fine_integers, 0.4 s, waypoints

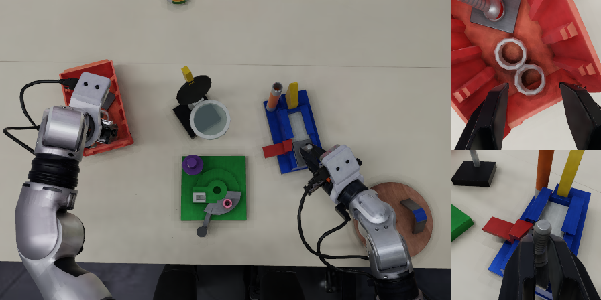R 320 -113 66, 72 56 -41, 61 -79 -1, 11. L 357 264 62, 27 -8 -96, -23 -97 1, 43. Camera 146 33 851, 21 0 -98, 2 -100 0
32017,-11271,6570,-22572,-7551,-14465,1080,35673,26411,6199,30460,-3563,4259,4263

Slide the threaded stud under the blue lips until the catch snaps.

33087,-10981,6579,-22543,-7612,-14364,0,35438,26546,7597,30401,-3583,4306,4288
